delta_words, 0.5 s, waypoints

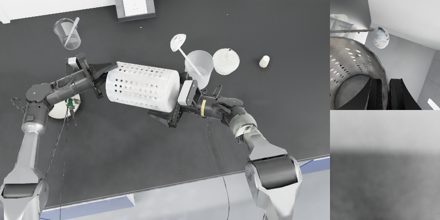R -15 843 396, -92 22 32, 32 0 95, 99. L -146 772 451, 90 -2 44, -14 -96 25, 4. Camera 990, 0 92 39, 100 0 0

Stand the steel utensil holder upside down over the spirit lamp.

R right 1 up 1 away 1 tipaway 1 L right 16 up 9 near 5 tipaway 0 close 4
